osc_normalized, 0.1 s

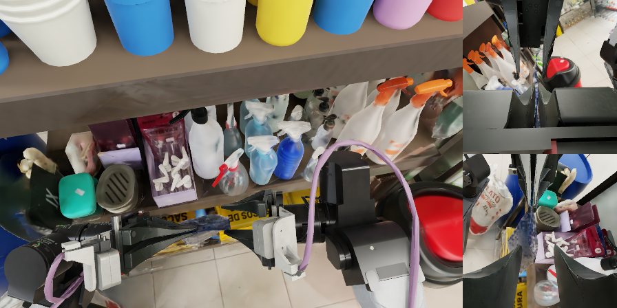R 177 -27 315, -5 98 -20, 83 15 53, 39. L 153 36 324, 8 -98 17, -87 -15 -47, 3. Camera 20 -30 816, 49 1 -87, 6 -100 2

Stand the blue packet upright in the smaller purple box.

[-0.002, -0.023, 0.001, -0.009, 0.010, -0.014, 0.11, -0.001, -0.001, 0.015, 0.000, 0.000, 0.000, 1.00]
